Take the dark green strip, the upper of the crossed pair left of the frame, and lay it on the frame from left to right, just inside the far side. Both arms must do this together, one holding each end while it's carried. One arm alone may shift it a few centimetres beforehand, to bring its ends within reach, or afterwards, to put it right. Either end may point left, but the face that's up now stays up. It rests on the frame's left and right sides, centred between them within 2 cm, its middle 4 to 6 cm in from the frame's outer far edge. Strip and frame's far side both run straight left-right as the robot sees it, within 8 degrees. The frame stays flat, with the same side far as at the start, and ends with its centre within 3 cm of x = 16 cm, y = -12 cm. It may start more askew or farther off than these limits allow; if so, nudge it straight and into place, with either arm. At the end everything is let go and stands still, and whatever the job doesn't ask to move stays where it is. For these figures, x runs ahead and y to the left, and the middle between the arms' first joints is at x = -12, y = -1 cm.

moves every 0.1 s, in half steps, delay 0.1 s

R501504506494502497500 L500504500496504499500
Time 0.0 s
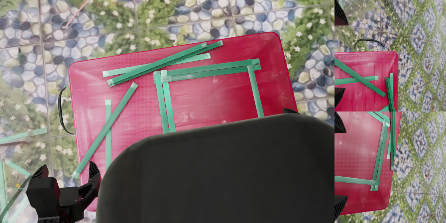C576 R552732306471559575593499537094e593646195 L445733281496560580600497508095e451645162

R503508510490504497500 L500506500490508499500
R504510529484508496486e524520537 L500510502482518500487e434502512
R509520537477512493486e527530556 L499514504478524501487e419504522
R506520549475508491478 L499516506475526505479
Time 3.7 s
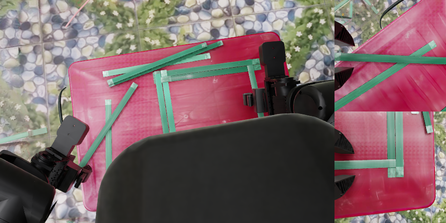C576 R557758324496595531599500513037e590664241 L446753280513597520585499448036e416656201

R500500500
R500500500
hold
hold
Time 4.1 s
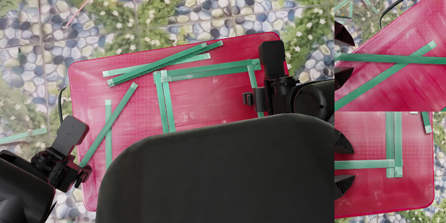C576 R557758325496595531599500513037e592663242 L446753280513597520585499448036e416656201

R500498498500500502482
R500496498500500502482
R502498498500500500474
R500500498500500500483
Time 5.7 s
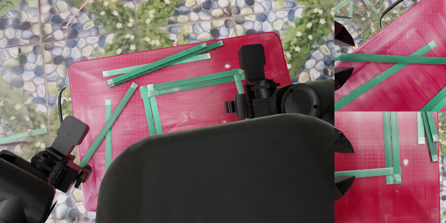C576 R543751318494596526599503514039e587665240 L446753280513597520585499448036e416656201

R504500501
hold
hold
hold
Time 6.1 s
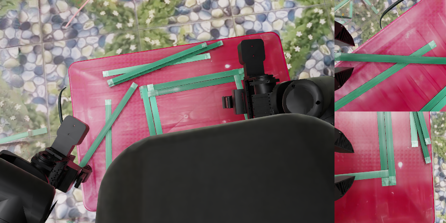C576 R543749319493596526599504513039e585665241 L446753280513597520585499448036e416656201

hold
R494496501496508501500 L499508496502498500500
R486494502490516503500 L499518494
R455490506487522506500 L499520490
R436490512487524506500e446508525 L501514494
R434490510491520507500e466504528 L502510496
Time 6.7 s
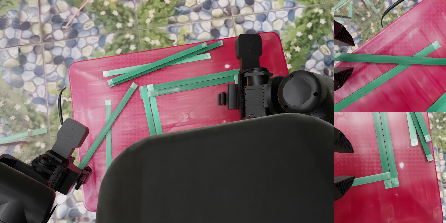C576 R538748319494598520600506501039e577667242 L445756279513597521586500448036e417656200

R440496511494516503500 L502508496
R429498505491514505500 L502504498
R420494508491514507500 L502504500
R424496511493516507500e476498533 L502502500500498500483
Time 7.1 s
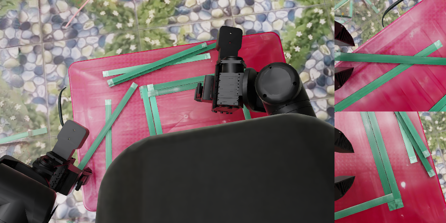C576 R525747321493599515599509489039e568667247 L445757278513597521586500448036e417656200

R424498509493514507500e487496539 L502502500500498500483
R429500507493512505500 L502500500500500500487
R428500509494512503500 L500500498500500500483
R422500508493512505500 L500500498500500502486
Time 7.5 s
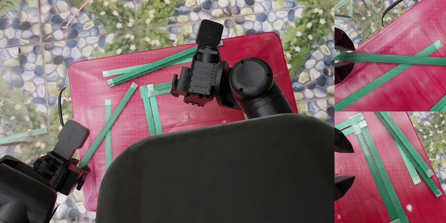C576 R510747322490599511597512477039e564666254 L446757279513597521586500449018e418656200

R424500509493512505500 L500500498500500502491
R426500509493514505500 L502500498500500500494
R424502509493514505500 L502500498498500500494
R431502507495512505500 L502500500498500500494
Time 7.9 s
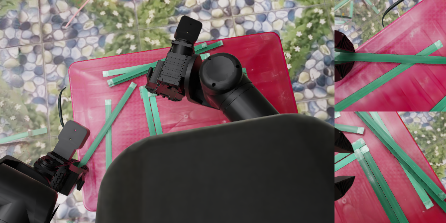C576 R495748324487599506593515466039e560664262 L445757279512597521586501449014e418656200

R457502507498506504500
R465504504498508504500 L502498498
R465506506495512505500 L502496498
R465504506497510506500 L502494498500502500490
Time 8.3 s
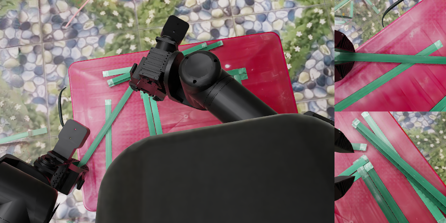C576 R486749325483599504589517458039e556662269 L445757279512597521586500449014e417656200

R471502506498508504500 L502494498
R475502503498506502500 L500496498
R481502506500506502500
R483502504 L501498496
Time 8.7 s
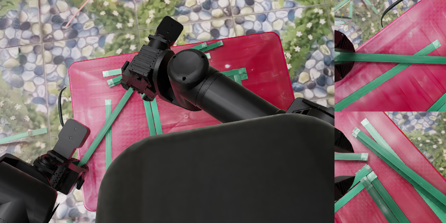C576 R480750325481598503586518452039e554659273 L445756279512597521585501448014e417656200

R490500501500502502500
R492500503498506504500 L500498498500502500490
R490504503497510506500e500492514 L500498500500504500490
R490506503498510504500e498492516
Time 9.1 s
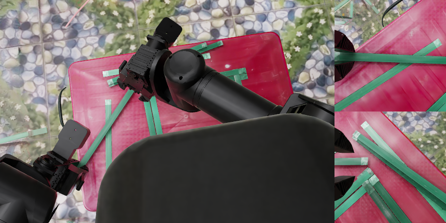C576 R478750325479598503583519448039e553658275 L445756278512597520585500447014e417656200

R494506503498506502500 L501498504502504500490
R494502503
R494498501
R494496501
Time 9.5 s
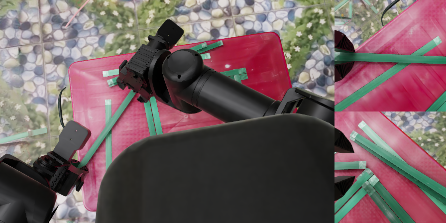C576 R478752326478598502581519444039e553657277 L446756278513597520584500445014e416655200

R494496501
R496496501
R496496501
R496498501
R494496501
R496496501
R494496501
R496496501
R496496501
R496496501
R496496501
R496496501
R496498501
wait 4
R500510498
R502518496502498500500
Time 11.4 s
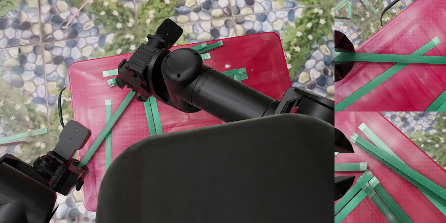C576 R477752326477597502581520444039e553657277 L446755278513597521584501445014e416655200

R504520497
R504518497
R502512500
R502508500e500492516
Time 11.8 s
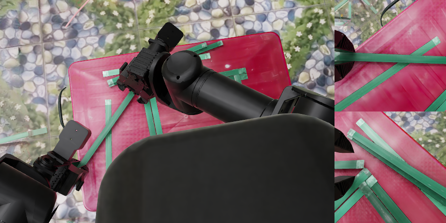C576 R477755326477597503581521445039e552657278 L446755278513597521584501445014e416655200

R502504500500498500468
R506504503500498498468
R504502502500500498475
R502500500500500500492
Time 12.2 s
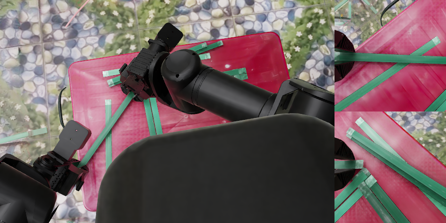C576 R477756326477597502581520445015e552655279 L446755278513597521584501445014e416655200

R502500500500500500493
R502500500500500500493
R502502500500500500493
R502496500 L500494500
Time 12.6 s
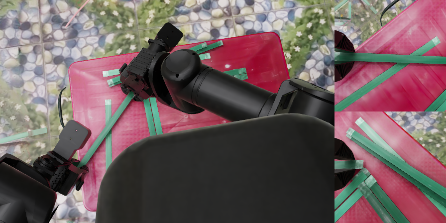C576 R477756326477597502581520445014e552655280 L446755278513597521584501445014e416655200

R502492500 L500490500
R502484500 L500484500
R502480498 L500480498
R500488498 L500486498
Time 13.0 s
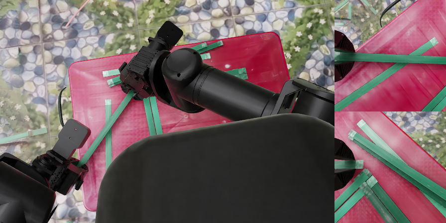C576 R477753326477597502581520446014e553656280 L446753279513597521584501445014e415655200

L500496498
Re505496507
Re505496507
hold
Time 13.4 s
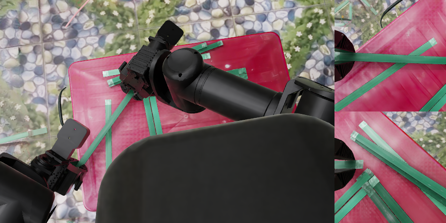C576 R477752325477597502581520445014e555656280 L446752278513597521584501445014e415654200

hold
hold
R510496499500506500490 L499494506498506498490
R520492499500512500490 L499490510500512500490
R544490500500520500490 L511490524500520500490
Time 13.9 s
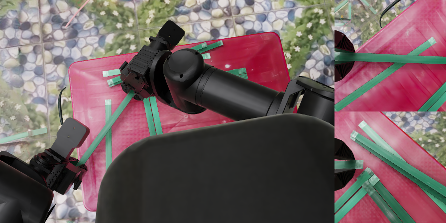C576 R478752325477597503580520443014e557656279 L445751279514597520582500443014e414654201

R566490500500526498490 L524490535500526500490
R558490501502522500490 L522492533500524500490
R558494503502520500490e556506487 L528494534500520500490
R566496506500520500490e558502489 L538496537500520500490
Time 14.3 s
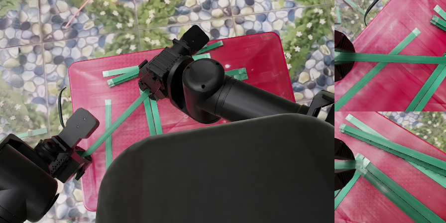C576 R489750325478597506570520432014e568660275 L450749285517597518572500431014e410653210

R569496509500518500490 L543496540500520502490
R571496509500518500490 L546496538500520502490
R573498509500518500490 L550498539500518500490
R569498509500518500490 L548498538500518500490
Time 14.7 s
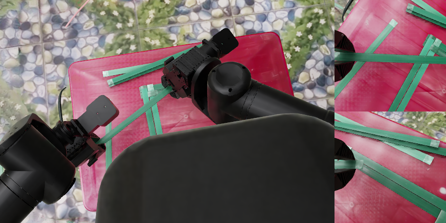C576 R503749327479597509561520423014e578660272 L459748292519597515562500422014e412654220

R569500509500518500490 L549500540500518500490
R571500511500518500490 L553500543502518500490
R571500509500518500490 L551502541502518500490
R572502507500520500490 L553502543500520500490
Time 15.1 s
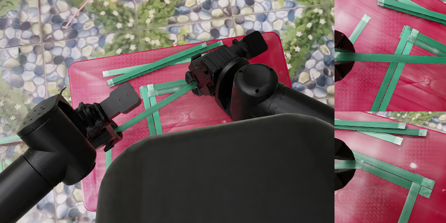C576 R518749329481597512550520416014e588659268 L469748300521597513552500415014e417656231

R572504507500520500490 L555504545500520502490
R569504509500520500490 L553504545500518502490
R566506504500522500490e525502465 L551506547500522500490
R561506500500522502490e519504462 L545508546502522500490
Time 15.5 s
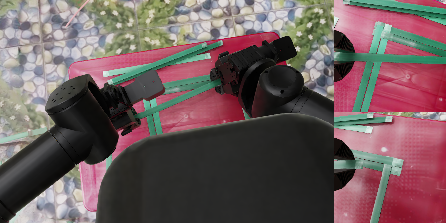C576 R532750331483597515538520410014e595658264 L480749309523597510540500408014e423656243

R551506498500520502490 L537508539502520502490
R538504499500514500490 L529506528500514502490
R527508497500512500490 L519508525500512500490
R519510494500512502490 L516512520500512500490
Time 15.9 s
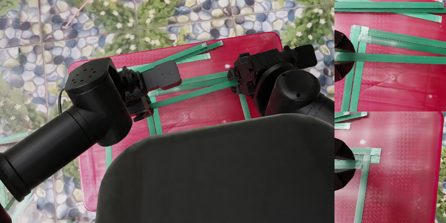C576 R542751331485597517527521406014e598659259 L487750316524597507528500404014e429655252

R517512494500510502490 L512512518500510502490
R513510496500508500490 L508508513500508502490
R509508495498506500490 L507508511500506500490
R502504496 L503504506
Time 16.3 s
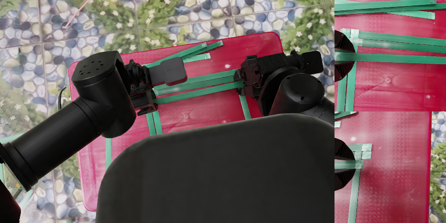C576 R545753331486597518520521404014e598659257 L490752319524597505522500402014e432654255

R500506498 L501506504
R499512496 L500510502
R499514496 L498514502
R498514498 L498514500
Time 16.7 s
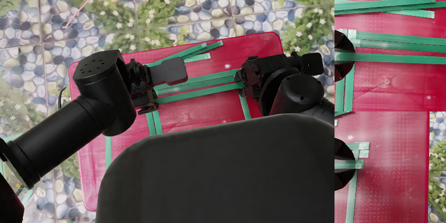C576 R546754331486597518520521404014e598659257 L490754319524597505521500402014e434654256

R498510498 L498510500
R498504498 L498504500
hold
hold
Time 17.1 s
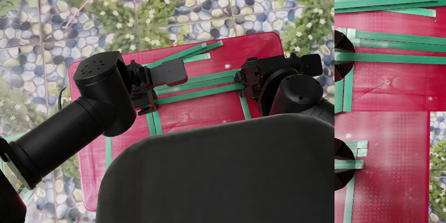C576 R546755331486597518519520404014e597659257 L490755319524597505521500402014e434654256

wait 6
R498500498500500500514 L500500502500500502514
R498500498500500500507 L500500502500500502508
R500500500500500500505 L500500500500500500506
hold
hold
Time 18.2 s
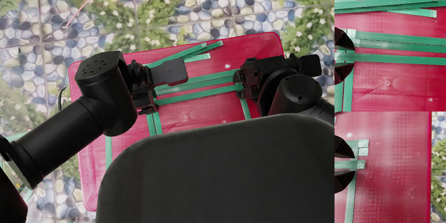C576 R545756330485597517519520404021e597660257 L490755319524597505521500402021e435654256

hold
R502496500502500500517 L500494500500502500517
R502490500502500500517 L502490500500502500517
R504462502500500500515 L500462500500500500515
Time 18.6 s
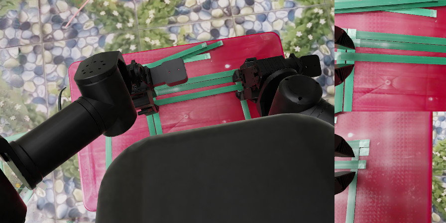C576 R545755330485597517519520404028e597659257 L490755319524597505521500402029e434654256

R506436503500500498507 L500436500500500500507
R503418508 L501418506
R500414502 L503412506
R501446504 L501444506
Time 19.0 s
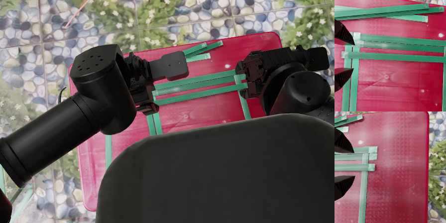C576 R545743330486598517519519404039e601658256 L490743319524597504521499402039e429652256

R501482504 L503478504
R504500501
R506500501
R506500501
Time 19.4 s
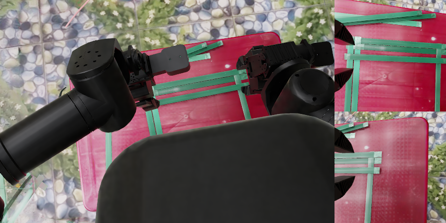C576 R545738330485597517519520404039e603657256 L490738319524597505521500402039e427650257

R506500501
R504500502
R504500502
hold
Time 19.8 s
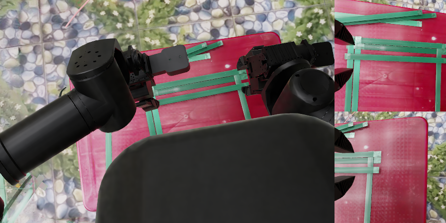C576 R545738330485597517519520404039e603657256 L490738319524597505521500402039e427650257

hold
hold
hold
hold
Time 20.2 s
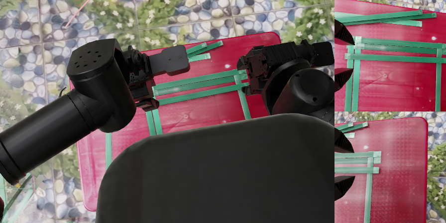C576 R545738330485597517519520404039e603657256 L490738319524597505521500402039e427650257

hold
hold
hold
hold
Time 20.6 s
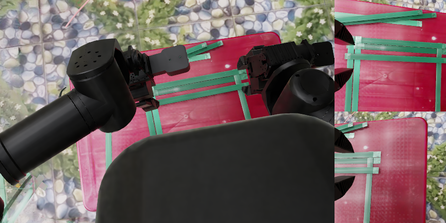C576 R545738330485597518520520404039e603657256 L490738319524597505521500402039e427650257

done
